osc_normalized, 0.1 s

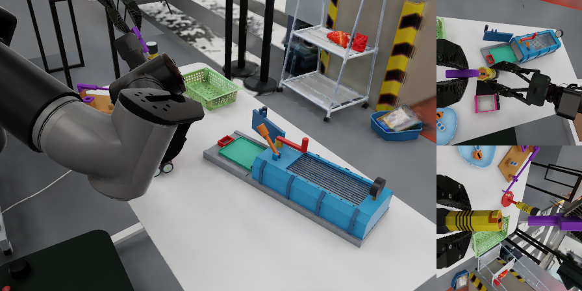R 419 37 226, 47 77 -43, 85 -27 45, 33. L 378 120 353, 28 -49 -83, -94 4 -34, 13. Camera 63 -853 722, 40 70 -59, 87 -50 0

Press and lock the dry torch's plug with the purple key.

[0.000, 0.000, 0.000, 0.000, 0.000, 0.000, 1.00, -0.017, 0.037, 0.034, 0.001, 0.004, 0.004, 1.00]
